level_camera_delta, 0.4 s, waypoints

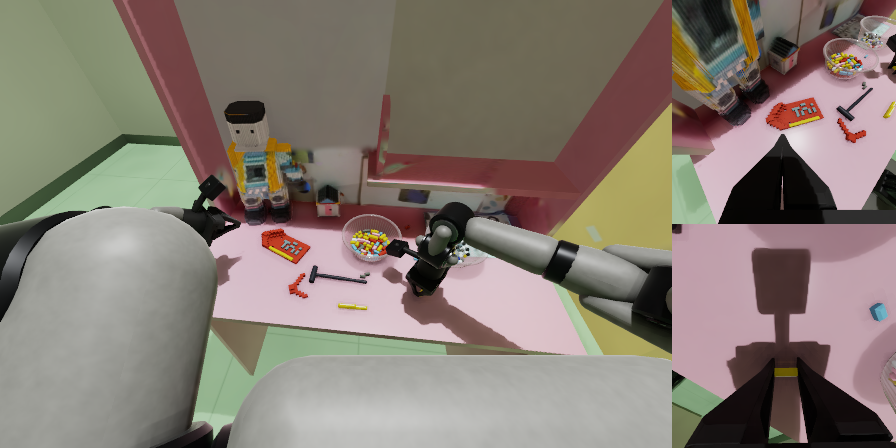R 209 581 340, -2 100 2, 68 0 74, 26. L -251 458 450, 58 61 53, 67 1 -74, 0. Base. Camera 594, 0 71 70, 100 1 0

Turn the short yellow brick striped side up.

R500500500500500500474 L499501500499500501500 B500500500
